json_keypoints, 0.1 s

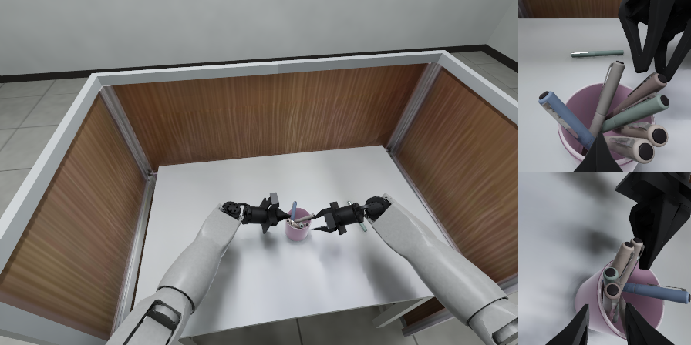R 594 -114 124, 8 80 -59, 85 25 46, 29. L 634 -31 106, 16 -92 -34, -99 -17 -1, 0. Base. Camera 158 61 879, 66 1 -75, 0 -100 -1
{"right": {"points": [584.9, -210.1, 195.1, 573.5, -119.8, 113.2, 615.1, -107.4, 135.7]}, "left": {"points": [614.4, 80.2, 147.4, 624.2, -32.5, 106.0, 644.0, -29.0, 106.2]}, "base": [0.0, 0.0, 0.000]}

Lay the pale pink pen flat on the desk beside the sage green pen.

{"right": {"points": [586.5, -197.7, 188.4, 574.4, -107.2, 106.6, 616.5, -94.6, 129.3]}, "left": {"points": [613.5, 81.0, 146.6, 623.3, -31.3, 104.2, 643.0, -27.8, 104.3]}, "base": [-0.1, 0.1, -0.001]}
